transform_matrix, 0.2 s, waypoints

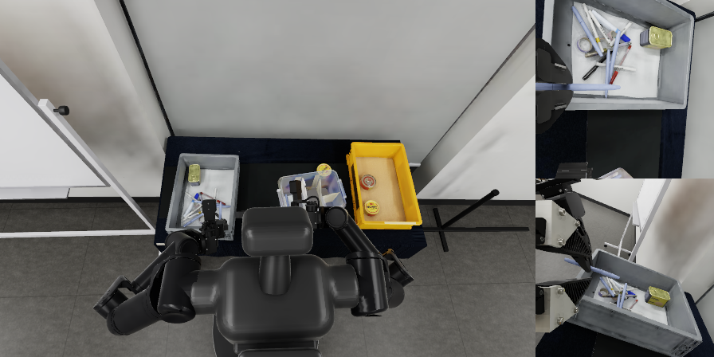R 359 108 243, 22 84 -49, 32 -54 -78, 35. L 354 198 187, 57 -5 -82, 1 -100 7, 8. Camera -124 36 1492, 46 -3 -89, -2 -100 2
right matrix: 0.923 0.318 0.217 0.359 -0.012 -0.540 0.842 0.108 0.385 -0.779 -0.495 0.243; gripper: 0.035
left matrix: 0.821 0.008 0.572 0.354 0.045 -0.998 -0.051 0.198 0.570 0.068 -0.819 0.187; gripper: 0.008

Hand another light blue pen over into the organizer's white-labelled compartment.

right matrix: 0.916 0.305 0.262 0.385 -0.061 -0.539 0.840 0.134 0.397 -0.785 -0.475 0.239; gripper: 0.036
left matrix: 0.752 -0.027 0.658 0.358 0.124 -0.976 -0.182 0.198 0.647 0.218 -0.730 0.193; gripper: 0.000
